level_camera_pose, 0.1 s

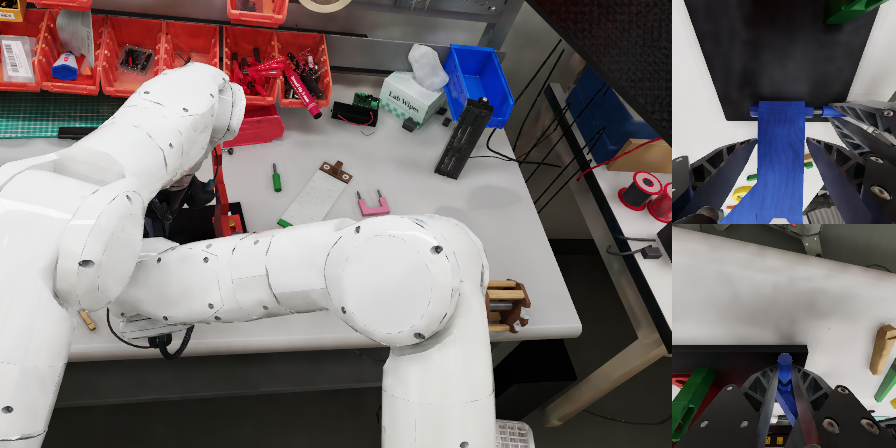R -142 828 464, -14 87 48, -96 0 -29, 13. L -179 789 524, -32 94 -10, 30 0 -95, 56. Camera 858, 15 79 60, 98 -18 0
R465707366486587548404500471013 L455697381468594490530500405056

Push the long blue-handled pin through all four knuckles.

R464707367486587548404500471000 L455697381468594490530500405055
